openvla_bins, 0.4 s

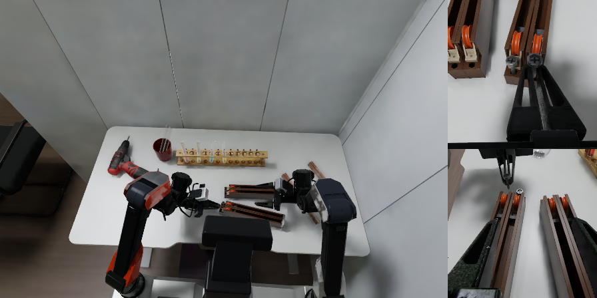R 134 180 1001, -97 3 25, 12 -83 55, 64. L -27 231 1030, 92 25 30, -5 84 -55, 4. Camera 1042, 1 -56 -83

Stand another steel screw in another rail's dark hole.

128 128 128 128 128 128 175 131 133 132 126 131 129 0
